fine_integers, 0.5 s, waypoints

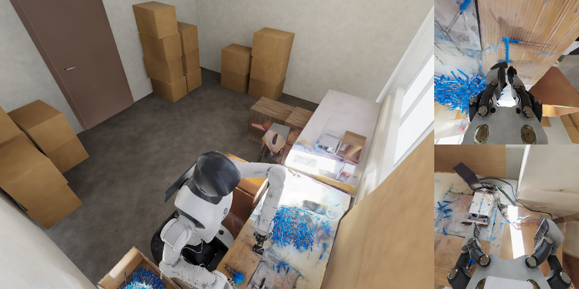R 463 -249 195, 82 12 -57, 14 -99 0, 120. L 319 152 67, 1 0 -100, -98 -18 -1, 1. Camera 426 -495 1540, -41 59 -69, 82 58 0
46281,-24938,19469,-27180,-1953,-14311,12020,31852,15194,6667,-24032,20089,-72,75

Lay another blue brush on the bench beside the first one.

46281,-24938,19469,-27180,-1953,-14311,12020,23658,31370,6055,-25504,18314,36,0
